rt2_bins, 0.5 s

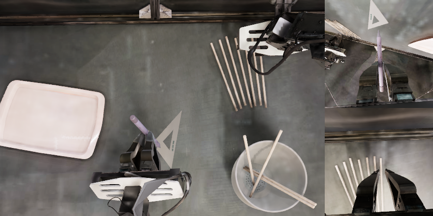R 340 -239 24, 36 -1 -93, 0 -100 0, 10. L 119 16 107, 86 -13 -50, -3 95 -30, 8. Camera -7 -13 703, 29 0 -96, -1 -100 0

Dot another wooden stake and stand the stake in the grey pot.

0 131 128 120 128 128 128 217 128 128 128 128 128 128 255
